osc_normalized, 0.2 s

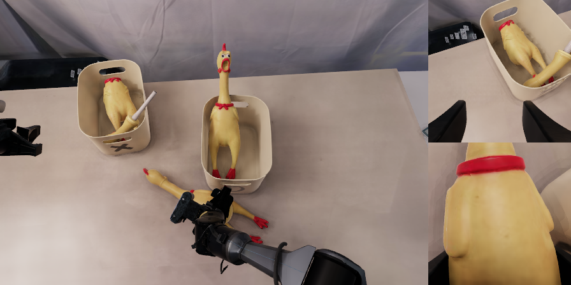R 295 -15 42, 46 -7 -89, 75 -51 43, 77. L 426 374 302, 69 -17 -71, -32 -94 -9, 48. Camera 71 -3 905, 44 -3 -90, -6 -100 0

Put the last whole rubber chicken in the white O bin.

[0.000, 0.001, 0.050, 0.000, 0.000, 0.000, 0.28, 0.000, 0.000, 0.000, 0.000, 0.000, 0.000, 0.02]
